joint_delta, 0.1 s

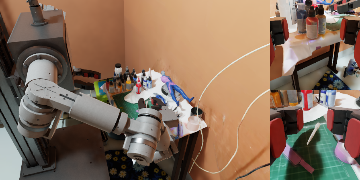R joints -27 69 120 52 54 64 -159, 476 -2 50, 10 95 -29, 99 -10 -1, 57. L joints 115 42 -1 -76 123 92 -146, 199 278 57, 88 -47 -9, -47 -88 -5, 106. Camera 139 -895 884, 22 75 -62, 96 -27 0

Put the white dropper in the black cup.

R492496525500478487503495 L502507501505501504503499
